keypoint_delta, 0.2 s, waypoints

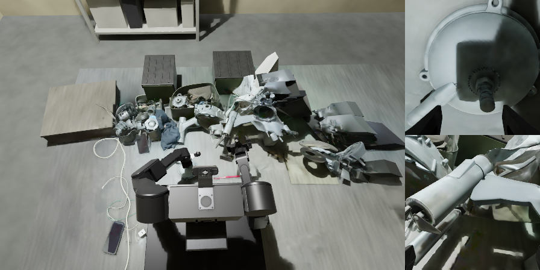R 236 1211 618, -2 36 93, 94 -30 14, 99. L -93 1428 539, 0 100 1, 38 1 -93, 49. Camera 1514, 1 88 47, 100 -1 0

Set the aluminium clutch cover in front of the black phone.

R498501499504499501496501500 L507513493501499493498500501
